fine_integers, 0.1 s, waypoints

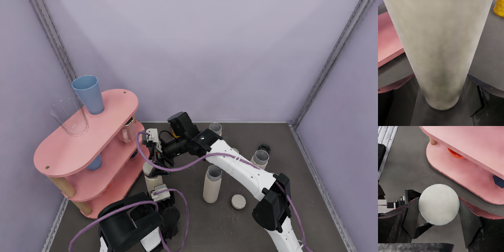R 320 181 238, -18 88 -44, 98 19 -2, 59. L 309 179 59, 93 36 -7, 36 -93 -1, 63. Camera -60 60 866, 67 -2 -74, -1 -100 2
32024,18091,23792,-13647,-16365,-8336,5878,30946,17854,5870,-20865,-3789,-19493,6288

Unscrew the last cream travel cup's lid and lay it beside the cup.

31189,17956,26511,-11965,-16173,-8251,4503,30946,17855,5870,-20916,-3879,-19474,4470
